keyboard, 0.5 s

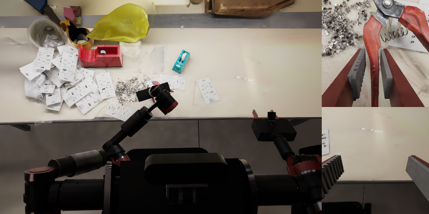R 450 1058 303, -1 62 79, 100 1 0, 70. L -43 1134 424, -11 94 32, 94 0 33, 16. Camera 1187, 0 95 30, 100 0 0

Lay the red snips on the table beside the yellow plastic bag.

L> a13 f7 w122 e7 x16
